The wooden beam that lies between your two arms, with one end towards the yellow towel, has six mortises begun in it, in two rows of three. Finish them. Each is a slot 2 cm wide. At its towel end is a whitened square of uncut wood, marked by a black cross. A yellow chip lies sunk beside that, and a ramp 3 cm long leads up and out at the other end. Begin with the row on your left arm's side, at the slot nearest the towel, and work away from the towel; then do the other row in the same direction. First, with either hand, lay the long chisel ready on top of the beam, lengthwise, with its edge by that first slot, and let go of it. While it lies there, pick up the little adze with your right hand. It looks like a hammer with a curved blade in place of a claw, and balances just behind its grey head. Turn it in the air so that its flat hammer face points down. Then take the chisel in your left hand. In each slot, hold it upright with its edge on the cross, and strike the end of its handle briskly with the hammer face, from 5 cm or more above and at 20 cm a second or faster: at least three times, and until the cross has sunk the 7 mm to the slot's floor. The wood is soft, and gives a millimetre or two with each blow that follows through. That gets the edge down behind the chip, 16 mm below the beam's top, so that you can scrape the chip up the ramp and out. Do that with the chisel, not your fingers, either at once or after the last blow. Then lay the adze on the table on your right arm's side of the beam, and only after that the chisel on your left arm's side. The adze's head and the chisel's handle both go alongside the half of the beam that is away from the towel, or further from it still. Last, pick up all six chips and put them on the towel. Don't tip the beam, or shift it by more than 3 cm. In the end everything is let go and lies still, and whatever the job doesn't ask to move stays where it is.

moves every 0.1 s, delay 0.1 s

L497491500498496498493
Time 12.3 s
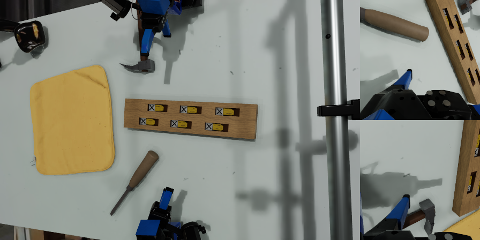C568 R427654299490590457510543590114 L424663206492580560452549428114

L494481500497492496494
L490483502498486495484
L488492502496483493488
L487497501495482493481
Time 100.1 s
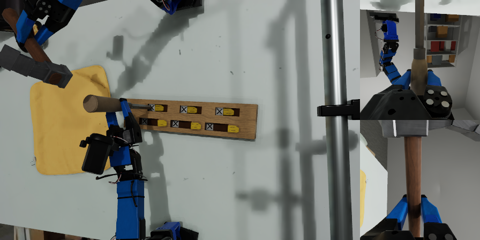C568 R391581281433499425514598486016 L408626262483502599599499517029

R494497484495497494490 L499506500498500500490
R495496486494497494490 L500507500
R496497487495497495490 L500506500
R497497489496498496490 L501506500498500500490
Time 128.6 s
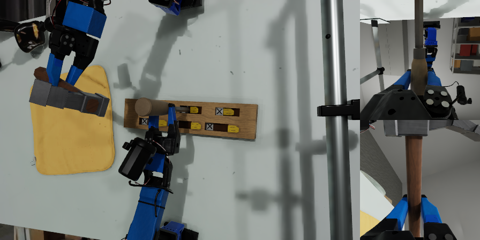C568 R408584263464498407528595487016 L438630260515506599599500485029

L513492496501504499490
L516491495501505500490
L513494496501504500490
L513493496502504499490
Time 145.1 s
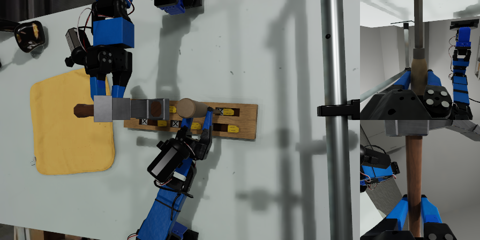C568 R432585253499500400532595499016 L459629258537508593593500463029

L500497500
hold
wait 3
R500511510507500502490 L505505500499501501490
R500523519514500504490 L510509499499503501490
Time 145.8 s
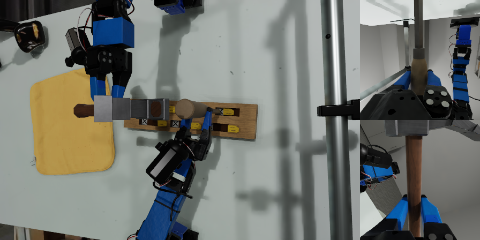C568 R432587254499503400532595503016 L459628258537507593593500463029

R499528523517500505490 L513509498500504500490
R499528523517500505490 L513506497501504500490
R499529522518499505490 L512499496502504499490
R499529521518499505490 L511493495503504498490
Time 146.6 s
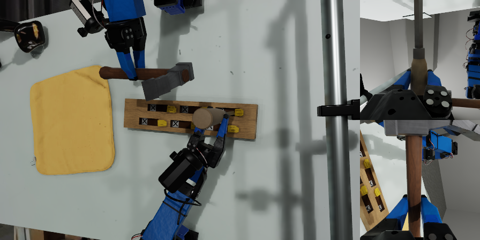C568 R432611271499551414522584550016 L469626254547500588588502453029

R499535513519498504490 L505491495502502498490
R499536512519498503490 L499488495
R499537511519498502490 L497479497500500501490
R499537511519498502490 L497474499498499504490
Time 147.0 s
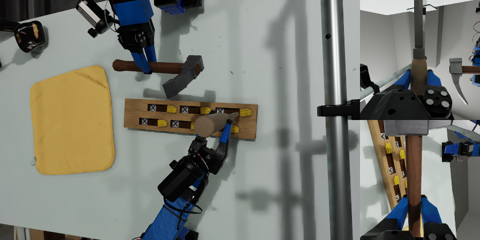C568 R432625275499571430517569570016 L470621253549499587587502451029

R499537511520498502490 L496484497497499510490
R499538510520498502490 L494497494495499515490
R499540509521498502490 L493510495491499517490
R499539509521498501490 L492513496491500517490
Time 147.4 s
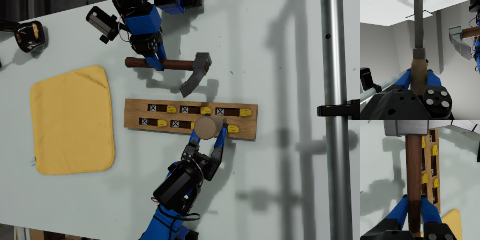C568 R432639279500587450514549586016 L469620251548517586585515449029

R499538510521498501490 L492510495493501516490
R499539510521497501490 L492511495493501516490
R499538510520497501490 L491512495492501516490
R499538512521498500490 L491512496492502516490
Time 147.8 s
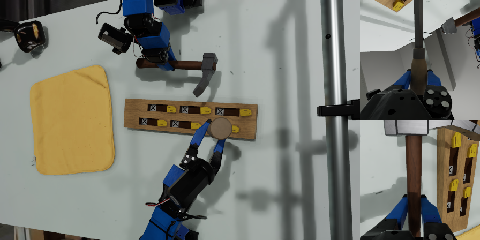C568 R432654282500596473511526596016 L468625247545538580577529443029

R499538512521497500490 L491511496492502515490
R499538513522497500490 L491512496491503515490
R500523510514498500490 L490515496490503516490
R500507505505499500490 L490517496490504516490
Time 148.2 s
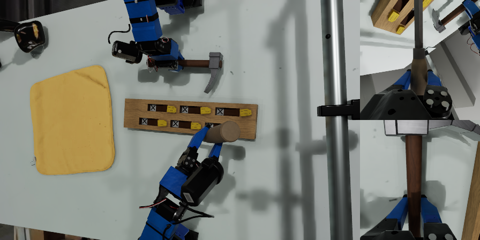C568 R432667285501600497509503600016 L465629244540556573564539434029

R500501503 L490518496489504516490
R500502504 L491517496488504515490
R500502505503499500490 L490518496488505514490
R500502505503499500490 L490519495488506514490
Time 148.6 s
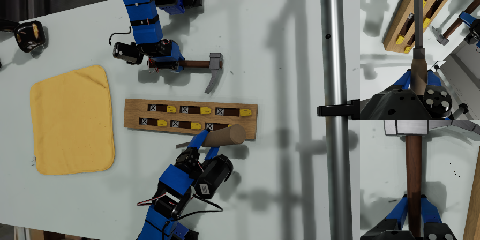C568 R432666285501600496509504600016 L462636241532574560548542423029

R500502504 L489521494488506514490
R500501503 L489521493487506513490
R500501503 L488522492486506513490
R499501502 L488523492486507513490
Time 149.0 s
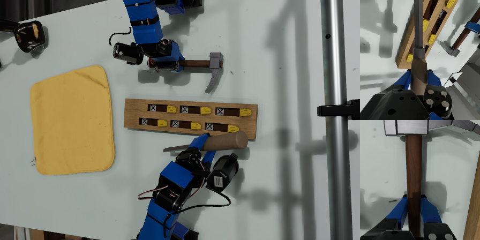C568 R432667285501600496508504600016 L459643238523587544530536412029

L487526491486507512490
L486527490485507511490
L485530487483508511490
L485531486482508511490
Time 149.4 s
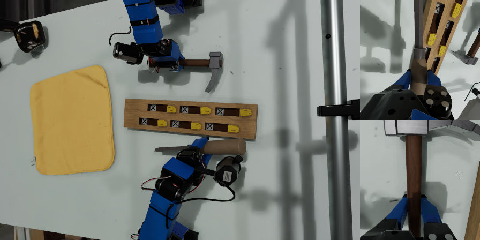C568 R432667285501600497508503600016 L455651234513595527512526404029

L486529486483507509490
L487526488485505507490
L488522489486504506490
L491514492490501504490
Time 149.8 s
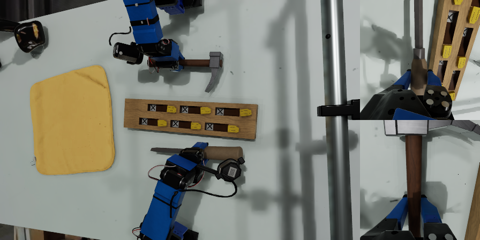C568 R432667285501600497508503600016 L451660230505599510500510401029

L492512493492501503490
L492514492491501503490
L492515492490501503490
L492513492491501503490
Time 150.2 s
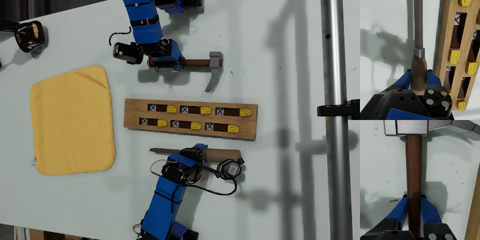C568 R432667285501600497508503600016 L450662229503600505497505400029

L492512492492501503490
L492512492492501503490
L493513492491500503490
L493511493492500503490
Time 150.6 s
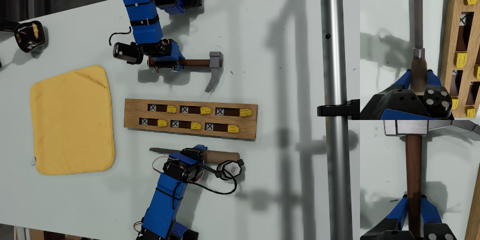C568 R432667285501600497508503600016 L448666227501600498493499400029

L494507495494500502490
L495505495495498501490
L496505496496498501490
L496505495496498501490
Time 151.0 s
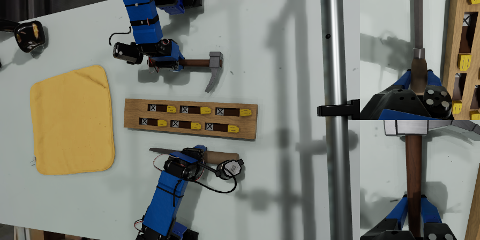C568 R432667285501600497508503600016 L448666227500600497492497400029

L496505495496498501490
L496504497497499501490
L498502498
L499501498
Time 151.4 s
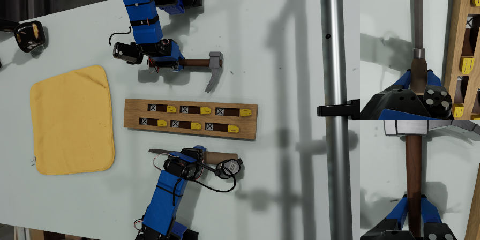C568 R432667285501600497508503600016 L447667226500600495493495400029

hold
hold
hold
R500508501502499500490
R501517503504497500490
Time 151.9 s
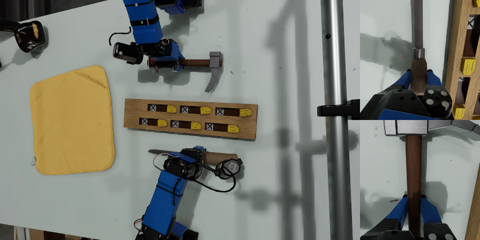C568 R432668285501600497507502600016 L447667226499600494493494400029

R500517503503499500490
R500513502
R500507500501500500514
R500503501502500500508
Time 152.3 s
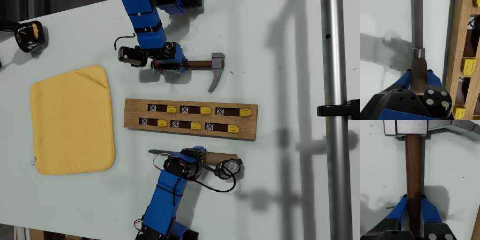C568 R432672285501600498506502600017 L447667226499600494493494400029

R500502502502500500505
R500501501
hold
hold
R500500504500500500517
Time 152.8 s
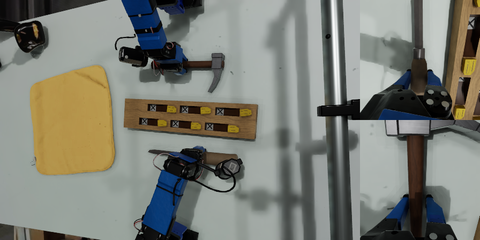C568 R432673286502600500506500600024 L447667226499600494493494400029

R501500508500500500517
R501500506501500500512
hold
R500491501 L502509499499502500490
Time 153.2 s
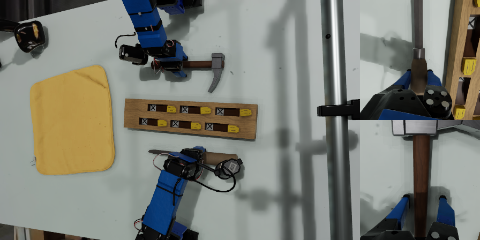C568 R432673287502600500506500600041 L447667226499600494493494400029

R500482501 L504518499499504500490
R500479500 L504518500
R500479498 L503512500
R499484493498492500500 L503506500501502500514
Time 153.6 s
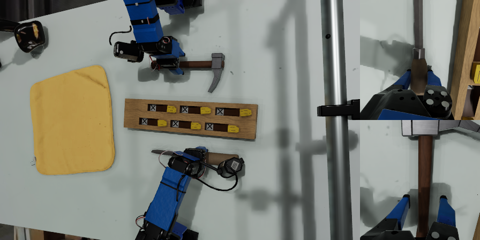C568 R432665288502600502506498600041 L446673225499600491493491401029

R498489488497484500500 L503502500501502500508
R498492489498483500500 L503502497501502500522
R497493490499483500500 L502501494501502500516
R497493489499483501500 L502501495500502500511
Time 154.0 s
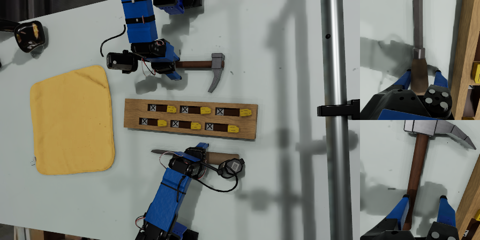C568 R431661283501600497480503598041 L447673224499600493492493401049

R498493489499483501500 L502502497
R498494490499483501500 L502489499
R498494490499483501500 L502477500
R497495490499483501500 L503472500
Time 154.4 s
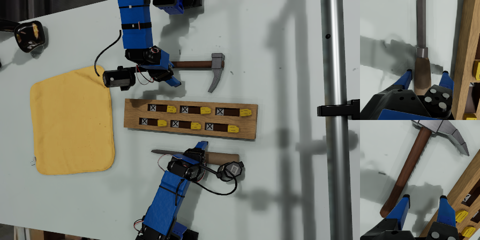C568 R431658279501600495458505591041 L447670224499600493492493401052

R498496489499482501500 L502473499
R498498490499482501500 L502485500
R497499490499483501500 L502497500
R497500490499483501500 L502501499
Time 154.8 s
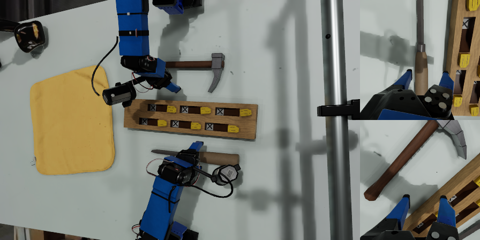C568 R430657274501600493434506575041 L447661225500600494492494401052

R498500490499483502500 L502502498
R498501490500483502500 L502502498
R498502490500483502500 L502503498
R498503490499483502500 L501502499
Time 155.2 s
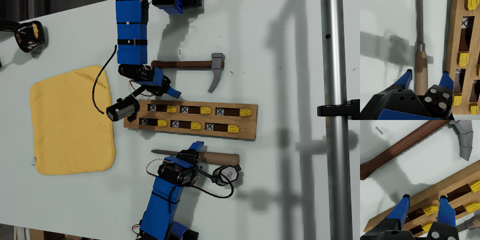C568 R429657269500600491415505552041 L447660225500600495491495401052

R498503490499483502500
R499503495500491501500
R499502496500492501500
R499502494500489501500
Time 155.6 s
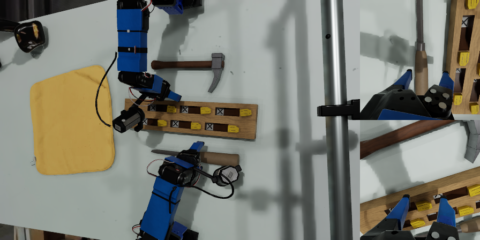C568 R428658266500599490406504535041 L447660225500600495491495401052

R499502494500489501500
R499503495500489501500
R498503495500489501500
R499502494500489501500
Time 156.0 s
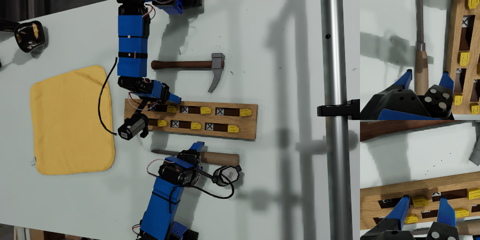C568 R427658263500599488402502518041 L447660224500600495491495401052

R500501496500493501500
hold
hold
hold
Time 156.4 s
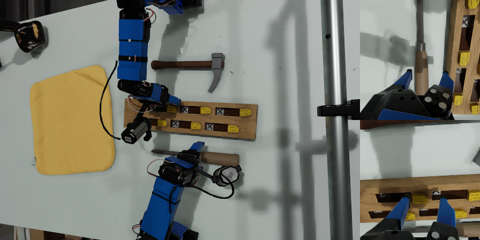C568 R427659262500599488401501513041 L447660224499600495491494401052

hold
R498506493503500500500
R496510485504501499500
R497508488
R498509494501501500500
R498511496
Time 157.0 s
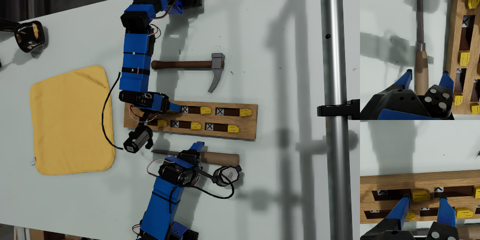C568 R426662258500600492401501513041 L447660224499600495491494401052

R499508498
R499506499501500500500
R499507499
R499508500
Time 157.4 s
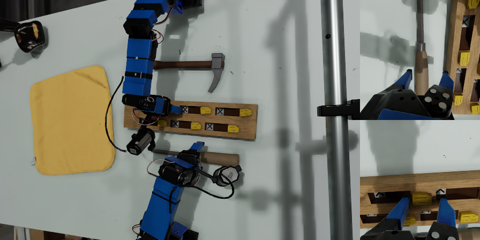C568 R426666258500600494401501513041 L447660224499600495491494401052

R499505500
R503503500500499500482
R506501500500498500482
R507500499500498500488
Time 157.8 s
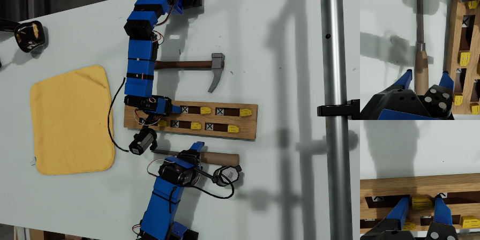C568 R427667257500600494401501511031 L447660224499600494491494401052

R500500500500500500473
R498500500500501500474
R497501500500501500475
R497501500500501500475
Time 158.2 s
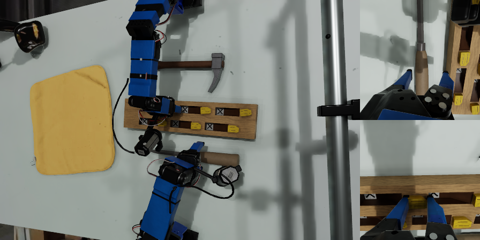C568 R429666257501600494400501509025 L447660224499600494491494401052

R497501501501501500475
R497501501
R498501500
R498501500
R498501500
R498501501
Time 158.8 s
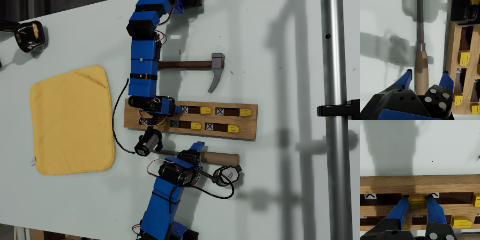C568 R429666257501600494400501509025 L447660224499600494491494401052

hold
hold
R495488501498502500490 L498489502505497498500
R491476502495504501490 L497479504509493497500
R479476505493509501490 L494483506508487497500
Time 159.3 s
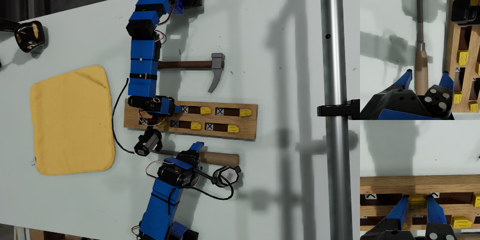C568 R424663258500600492401501515025 L448657225502600500492500400052

R478484506492509501490 L491493506504482498500
R475491508494511502490 L489496508504479498500
R474491507493512502490 L490497509504480498500
R474492506493511502490 L489499509503480498494
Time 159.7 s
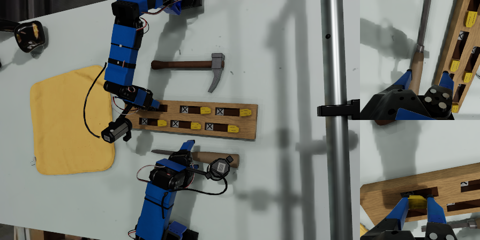C568 R414660261496599486405501530025 L445656226503600503514502401052

R473493507494511503490 L489499510503480498494
R473494507493511503490 L489500509503480498495
R473495506493511503490 L489500509503480498500
R473496506494511504490 L489501510503480498500
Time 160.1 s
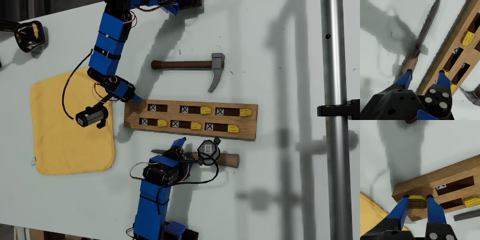C568 R399659266488597479413501550025 L441656230504600507543505410046

R473497506494511504490 L489501510504479497500
R473499506494510504490 L489501509504479497500
R473500505494510505490 L489501509503480497500
R473502505494510505490 L489501509503481497500
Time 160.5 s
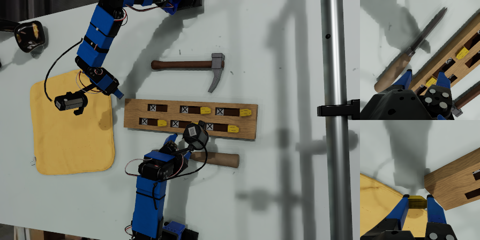C568 R387658269479594474422500563025 L438656234504599511563506423046

R473504505495509505490 L488500509504480497500
R472504505495508505490 L488500509505480497500
R472503503494508506490 L488501509504480497500
R472504503494508506490 L488502509504480497500
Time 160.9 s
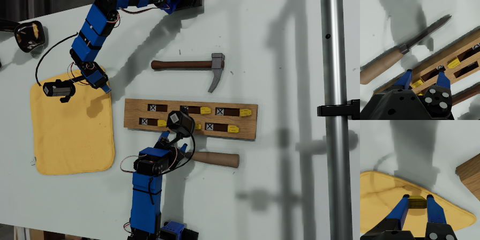C568 R372662274468591473435500576025 L434657237504598517583506445046

R474504502495507506490 L489502509505481497500
R485501499497503504490 L492500506503488498500
R488500497497502504490 L493500504502490498500
R486500497497502504490 L492500505503488498500
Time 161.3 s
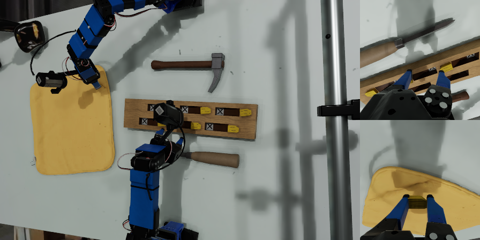C568 R363665277461588473442500581025 L432658240504598522592505461046

R486500498497502504490 L492500505503489498500
R490498497497501504490 L493500505503490498500
R497498495 L491500506504487497500
R502497493 L491501506504486497500
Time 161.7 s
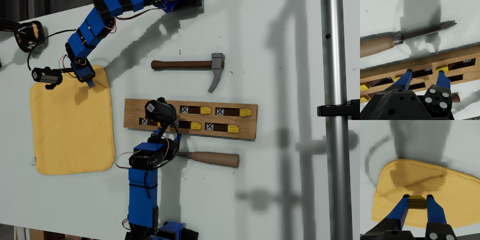C568 R357666279456585472446499584025 L430658242503597526597503475046

R503496492 L491501506503487497500
R503495492 L492501506503488497500
R504496493 L491500506504487497500
R504496493 L491500506504487497500
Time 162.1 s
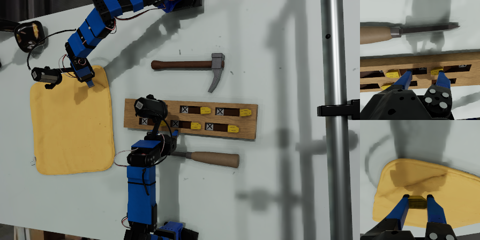C568 R357666279456585472446499584025 L427659244502596529600500490046

R503498494 L492500504503490498500
R502497496 L495499503502495499500
R502498496 L496499502501497500500
R501498498 L496499501
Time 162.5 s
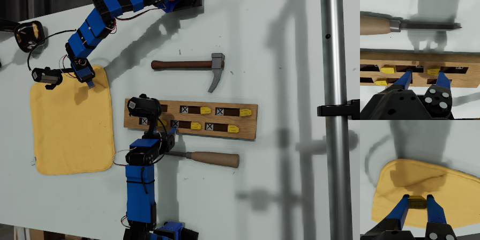C568 R358666278456585472446499584025 L426659245502595531600499496046

L496499501
L496499500
L498499500
hold
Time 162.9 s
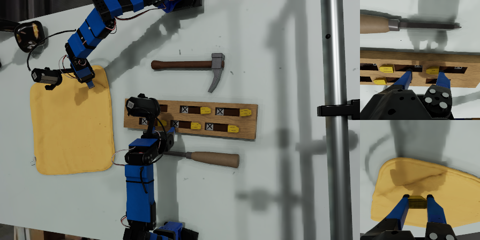C568 R358665278456585472445499584025 L426659245502595531600499498046

hold
hold
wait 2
R499506499 L492504506500497500500
R499511499 L486507510500495500500
